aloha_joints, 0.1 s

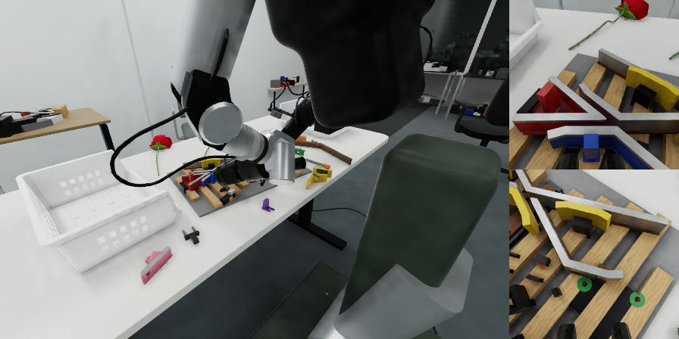R joints -26 -63 69 -116 17 39 -16, 249 -176 96, 53 31 -79, 51 -86 0, 27. L joints -37 19 -94 -75 -44 92 -38, 263 114 70, 88 20 -42, 22 -97 0, 20. Camera -295 509 447, 62 -62 -48, -70 -71 0
[-0.643, 0.332, -1.640, -1.318, -0.764, 1.609, -0.672, 0.22, -0.456, -1.103, 1.211, -2.030, 0.300, 0.683, -0.282, 0.30]

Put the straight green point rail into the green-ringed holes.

[-0.643, 0.332, -1.640, -1.318, -0.764, 1.609, -0.672, 0.21, -0.413, -1.118, 1.190, -2.019, 0.331, 0.672, -0.245, 0.30]
